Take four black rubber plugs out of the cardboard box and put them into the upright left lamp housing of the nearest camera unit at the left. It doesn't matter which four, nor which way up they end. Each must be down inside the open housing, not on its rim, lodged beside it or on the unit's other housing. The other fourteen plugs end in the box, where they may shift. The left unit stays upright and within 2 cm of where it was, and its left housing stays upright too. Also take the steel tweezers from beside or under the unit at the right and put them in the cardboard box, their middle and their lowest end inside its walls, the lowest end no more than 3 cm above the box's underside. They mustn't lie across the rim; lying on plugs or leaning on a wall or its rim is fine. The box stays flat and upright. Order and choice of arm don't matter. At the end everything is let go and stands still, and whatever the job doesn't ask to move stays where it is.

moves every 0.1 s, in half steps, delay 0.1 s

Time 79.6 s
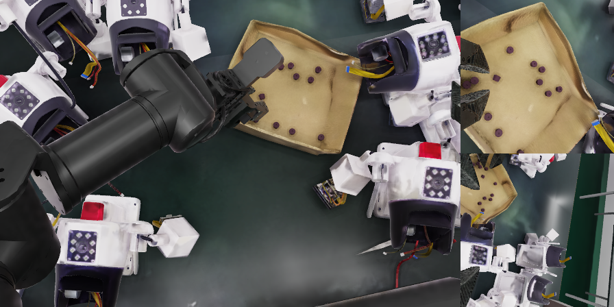C578 R582661318465558574590499543095e592653200 L513735330537587531558504419024e443630258

L515510513504514498500
L509510511502512500500
L511508507502510500500
L509504509502506500500e512506497
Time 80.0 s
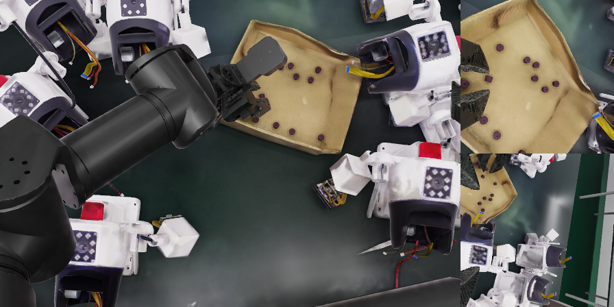C578 R582661318465558574590499543095e592653200 L516738332541587529551505414024e448630260

L508506505500506498500
L512508503500508496500
L510508505502508498500
L506504501
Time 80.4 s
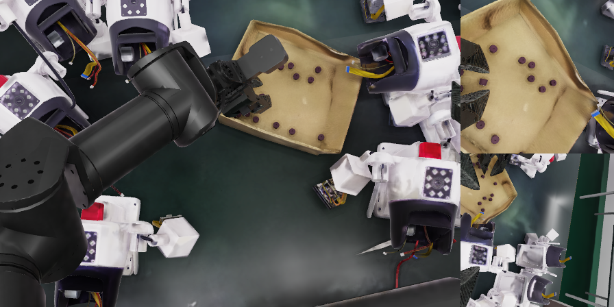C578 R582661318465558574590499543095e592653200 L517739334543586528546506411024e450631260

L506502499
L504500498
L504500496
L504500496
